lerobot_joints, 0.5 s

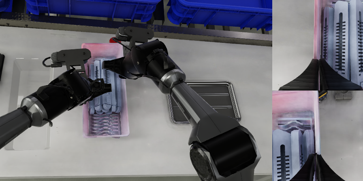R joints 19 107 -84 0 46 22, 429 -139 133, 38 14 -91, -1 -99 -16, 1. L joints -50 112 -92 21 49 -63, 373 -33 130, 44 -14 -89, 0 -99 16, 2. Camera 5 0 875, 43 -20 -88, -10 -98 18
{"right_j1.pos": 19.4, "right_j2.pos": 107.0, "right_j3.pos": -83.9, "right_j4.pos": 0.5, "right_j5.pos": 45.8, "right_j6.pos": 22.4, "right_grip.pos": 1, "left_j1.pos": -49.6, "left_j2.pos": 111.9, "left_j3.pos": -91.6, "left_j4.pos": 20.8, "left_j5.pos": 48.7, "left_j6.pos": -63.0, "left_grip.pos": 2}

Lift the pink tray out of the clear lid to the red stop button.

{"right_j1.pos": 11.0, "right_j2.pos": 107.2, "right_j3.pos": -76.6, "right_j4.pos": 9.1, "right_j5.pos": 39.6, "right_j6.pos": 8.9, "right_grip.pos": 0, "left_j1.pos": -54.4, "left_j2.pos": 122.6, "left_j3.pos": -104.8, "left_j4.pos": 22.8, "left_j5.pos": 55.2, "left_j6.pos": -67.3, "left_grip.pos": 0}
